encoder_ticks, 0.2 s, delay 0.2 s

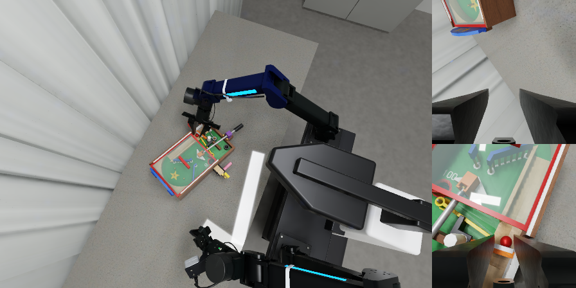R joints 9 149 118 -48 -31 101, 497 -59 66, 3 58 -81, 100 1 5, 26. L joints 18 67 29 -2 14 -46, 327 310 217, 77 0 -64, -54 53 -65, 37. Camera 303 190 962, 11 -26 -96, -92 -39 0
2153,3742,3388,1500,1692,3192,26,2250,2813,2382,2028,2212,1521,37

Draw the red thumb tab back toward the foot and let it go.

2145,3726,3384,1485,1692,3182,25,2188,2891,2482,1958,2181,1526,36
